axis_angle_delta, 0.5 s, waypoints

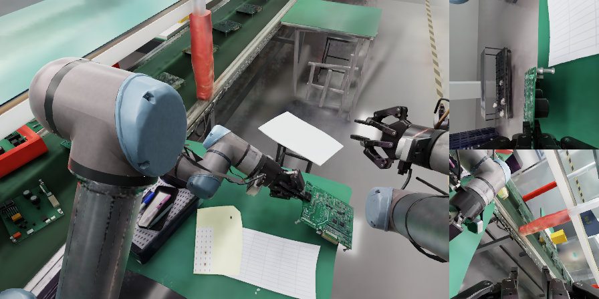R 462 -311 309, 72 59 -37, 50 -8 86, 32. L 428 -228 81, -19 -87 -46, 10 45 -89, 6. Camera -100 -66 756, 71 9 -70, 12 -99 0

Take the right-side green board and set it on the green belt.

right position: 0.0 0.0 0.0; gripper: 3.2
left position: 0.0 0.0 0.0; rotation: 0.66 0.67 0.34 0.2; gripper: 0.0
